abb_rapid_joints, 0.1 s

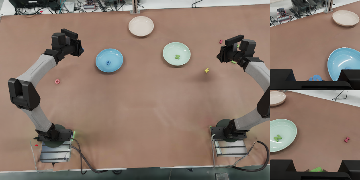R joints -3 97 68 -11 -16 -17, 456 -515 138, 76 24 -61, 34 -94 5, 30. L joints -14 112 91 -16 9 8, 517 376 155, 73 -34 -60, -44 -90 -2, 29. Camera -106 6 1023, 36 2 -93, -1 -100 -3
T_ROB_R: MoveAbsJ [-3.0,97.1,68.3,-10.6,-16.3,-16.7], vmax, fine, tool0;
T_ROB_R: g_MoveTo 29.9;
T_ROB_L: MoveAbsJ [-14.0,112.1,91.0,-15.9,8.7,8.1], vmax, fine, tool0;
T_ROB_L: g_MoveTo 29.2;

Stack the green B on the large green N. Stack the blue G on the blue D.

T_ROB_R: MoveAbsJ [6.3,106.1,81.7,-17.2,-8.6,-8.8], vmax, fine, tool0;
T_ROB_R: g_MoveTo 27.4;
T_ROB_L: MoveAbsJ [-22.5,119.1,99.7,-23.3,3.5,3.3], vmax, fine, tool0;
T_ROB_L: g_MoveTo 26.7;
